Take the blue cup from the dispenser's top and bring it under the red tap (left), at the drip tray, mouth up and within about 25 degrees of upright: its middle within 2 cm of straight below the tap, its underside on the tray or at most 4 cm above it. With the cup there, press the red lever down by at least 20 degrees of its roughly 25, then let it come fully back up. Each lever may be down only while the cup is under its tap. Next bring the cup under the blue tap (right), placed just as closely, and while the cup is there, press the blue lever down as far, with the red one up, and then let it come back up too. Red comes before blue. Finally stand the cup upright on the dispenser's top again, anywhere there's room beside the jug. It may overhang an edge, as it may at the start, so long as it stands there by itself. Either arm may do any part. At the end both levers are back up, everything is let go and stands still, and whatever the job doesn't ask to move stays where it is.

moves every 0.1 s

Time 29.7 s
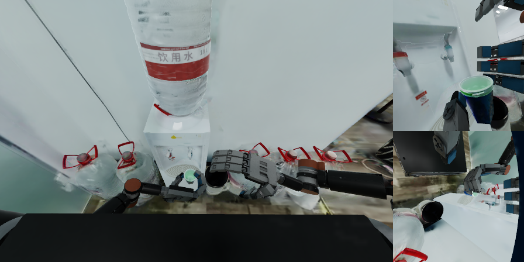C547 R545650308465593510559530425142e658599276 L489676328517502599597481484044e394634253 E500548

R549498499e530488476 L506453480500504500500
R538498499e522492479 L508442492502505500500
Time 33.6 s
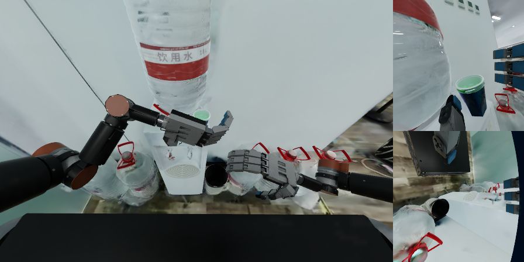C547 R560649307466593510559530425142e666596268 L502590350525501597595481475109e403600298 E500548

L495499469
L494500464
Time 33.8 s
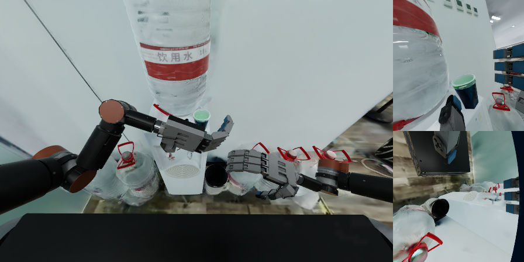C547 R560649307466593510559530425142e666596268 L501590342525501597595481475109e401603296 E500548

L494500459
L495500465e487509496
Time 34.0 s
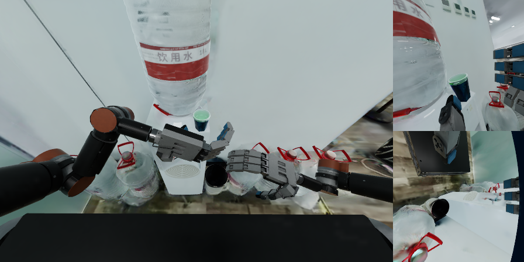C547 R560649307466593510559530425142e666596268 L499590334525501597595481476109e399606295 E500548

L496500473e488504499
L497501486
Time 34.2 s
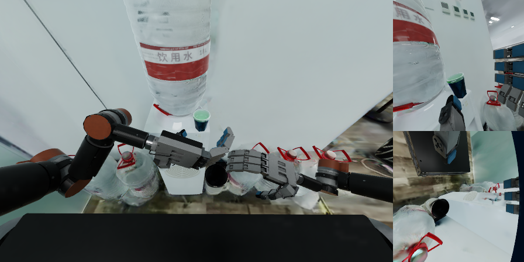C547 R560649307466593510559530425142e666596268 L498590329525501597595481475109e397606295 E500548

L499501497
hold
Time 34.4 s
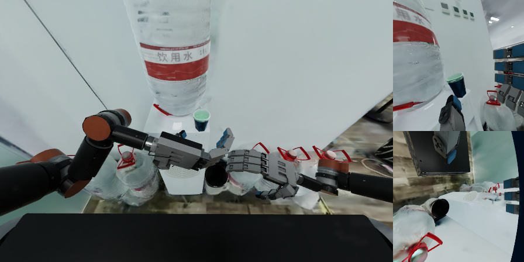C547 R560649307466593510559530425142e666596268 L498590329525501597595481475109e397606295 E500548

hold
hold
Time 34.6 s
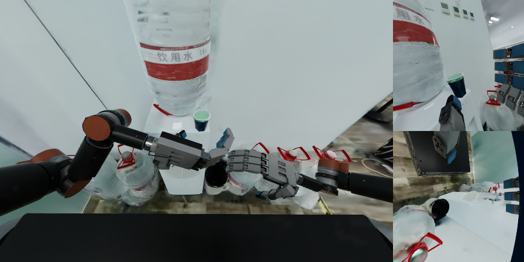C547 R560649307466593510559530425142e666596268 L498590329525501597595481475109e397606295 E500548

hold
hold
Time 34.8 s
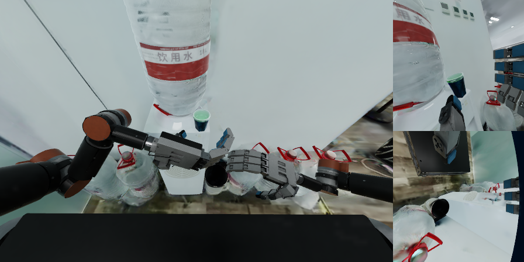C547 R560649307466593510559530425142e666596268 L498590329525501597595481475109e397606295 E500548

hold
hold
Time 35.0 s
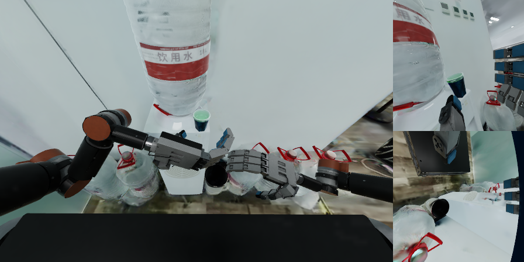C547 R560649307466593510559530425142e666596268 L498590329525501597595481475109e397606295 E500548

hold
hold
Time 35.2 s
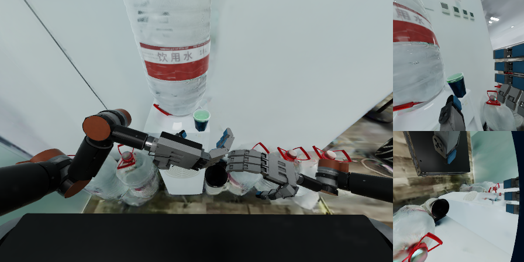C547 R560649307466593510559530425142e666596268 L498590329525501597595481475109e397606295 E500548

hold
hold
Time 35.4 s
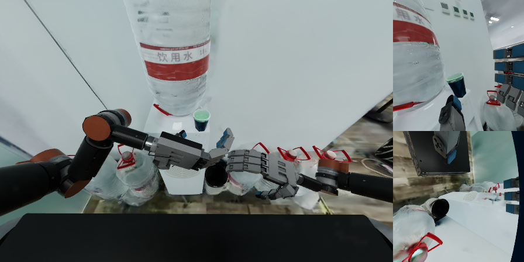C547 R560649307466593510559530425142e666596268 L498590329525501597595481475109e397606295 E500548

done
